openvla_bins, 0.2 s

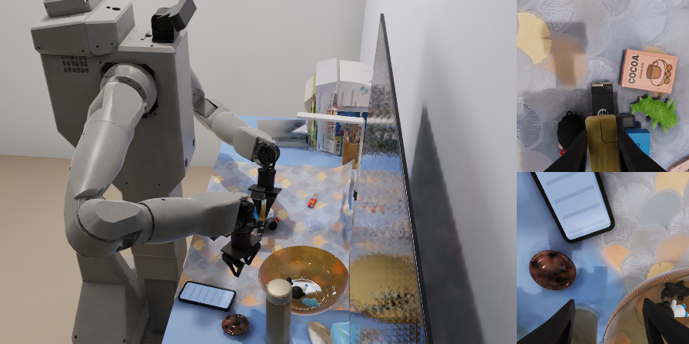R -47 274 1665, 1 83 56, 59 -46 67, 55. L 15 142 1981, -9 96 25, -96 -15 24, 24. Camera 1304, 0 -83 -56

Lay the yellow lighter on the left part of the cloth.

128 128 128 128 128 128 158 135 111 149 128 128 128 0
